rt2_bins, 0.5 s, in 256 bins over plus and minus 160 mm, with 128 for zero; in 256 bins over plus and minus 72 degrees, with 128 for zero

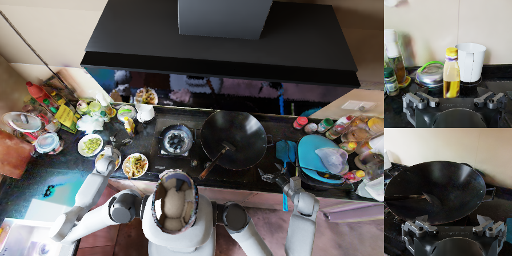R 297 -453 286, 75 33 -58, 39 -92 -1, 102. L 496 439 149, 93 -5 -35, -6 -100 0, 102. Camera -93 -42 1394, 47 2 -88, 8 -100 2

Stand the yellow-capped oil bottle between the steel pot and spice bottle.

0 128 128 128 128 128 128 0 133 127 126 128 127 129 0
